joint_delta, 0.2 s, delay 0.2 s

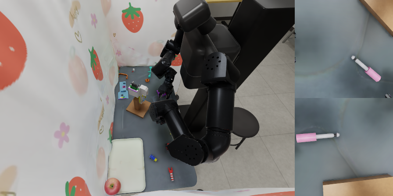R joints 0 -24 52 -126 -76 85 -64, 140 -7 79, 18 22 -96, 80 -60 2, 37. L joints -41 64 -83 -138 39 70 -18, 188 187 96, -13 -22 -97, -97 -16 16, 26. Camera 323 575 956, -5 -56 -83, -100 10 0

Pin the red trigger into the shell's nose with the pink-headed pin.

R431504576550497471532500 L500499500500500500500499
